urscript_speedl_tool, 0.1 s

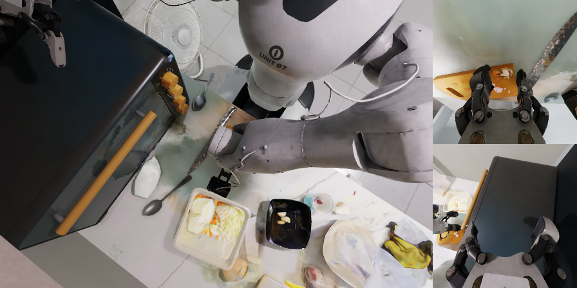R -334 338 219, -29 56 -77, -94 -2 33, 120. L 36 746 86, -1 100 0, -91 -1 41, 51. Camera 771, 0 98 19, 100 0 0

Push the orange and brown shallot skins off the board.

speedl(in_tool([0.000, 0.000, 0.000, 0.00, 0.00, 0.00]), a=5) # right
rq_move(0) # right
speedl(in_tool([-0.002, 0.003, 0.001, 0.00, 0.00, 0.00]), a=5) # left
rq_move(156) # left
